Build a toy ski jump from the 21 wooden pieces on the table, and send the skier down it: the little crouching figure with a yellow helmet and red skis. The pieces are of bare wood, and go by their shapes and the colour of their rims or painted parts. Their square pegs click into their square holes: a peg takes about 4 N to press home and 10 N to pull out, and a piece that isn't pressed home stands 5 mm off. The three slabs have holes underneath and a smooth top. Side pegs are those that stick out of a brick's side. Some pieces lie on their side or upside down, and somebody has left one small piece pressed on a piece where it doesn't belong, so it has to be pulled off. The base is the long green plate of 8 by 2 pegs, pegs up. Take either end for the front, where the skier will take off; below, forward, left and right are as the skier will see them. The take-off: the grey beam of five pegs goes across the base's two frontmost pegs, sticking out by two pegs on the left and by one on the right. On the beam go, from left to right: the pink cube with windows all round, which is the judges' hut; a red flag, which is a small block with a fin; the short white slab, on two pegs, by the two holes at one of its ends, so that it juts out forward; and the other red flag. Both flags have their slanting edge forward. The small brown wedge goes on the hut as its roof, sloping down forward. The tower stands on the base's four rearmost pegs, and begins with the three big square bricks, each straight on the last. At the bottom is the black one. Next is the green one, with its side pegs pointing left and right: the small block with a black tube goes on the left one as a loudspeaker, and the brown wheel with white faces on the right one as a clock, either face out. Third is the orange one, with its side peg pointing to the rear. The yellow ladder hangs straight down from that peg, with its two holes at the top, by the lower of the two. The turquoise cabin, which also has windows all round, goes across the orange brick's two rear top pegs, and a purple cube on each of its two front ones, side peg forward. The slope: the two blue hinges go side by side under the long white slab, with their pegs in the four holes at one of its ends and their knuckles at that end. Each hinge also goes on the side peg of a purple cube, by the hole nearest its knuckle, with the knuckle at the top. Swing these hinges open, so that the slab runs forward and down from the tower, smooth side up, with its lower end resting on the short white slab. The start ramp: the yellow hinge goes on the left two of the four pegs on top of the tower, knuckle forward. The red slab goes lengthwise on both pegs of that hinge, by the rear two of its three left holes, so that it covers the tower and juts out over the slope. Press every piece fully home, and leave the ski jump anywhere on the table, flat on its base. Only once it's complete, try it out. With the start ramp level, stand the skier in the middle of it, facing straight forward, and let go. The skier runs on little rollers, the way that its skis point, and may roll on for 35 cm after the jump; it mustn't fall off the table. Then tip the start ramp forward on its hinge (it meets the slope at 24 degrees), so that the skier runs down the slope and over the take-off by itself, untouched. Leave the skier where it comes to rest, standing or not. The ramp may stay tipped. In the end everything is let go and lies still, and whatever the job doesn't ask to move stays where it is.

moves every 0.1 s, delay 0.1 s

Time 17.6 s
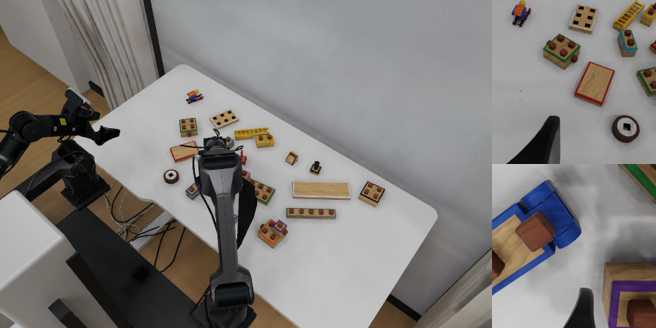C553 R483792441499600502597500525065 L407725454561556556571492430100

R502515496
R502511495
R502508495
R501507495
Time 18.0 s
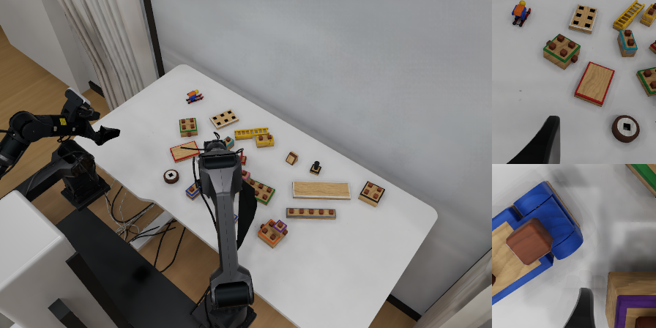C553 R483795441499600502597500525065 L407725454561556556571492430100

R501507495
R501507495
R501506495
R501503497
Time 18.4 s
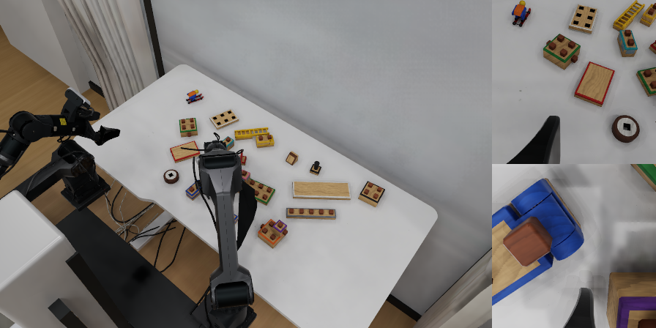C553 R483796440499600501597501525065 L407725454561556556571492430100

R501501498
hold
R500500500500500500460
R500500501500500500460
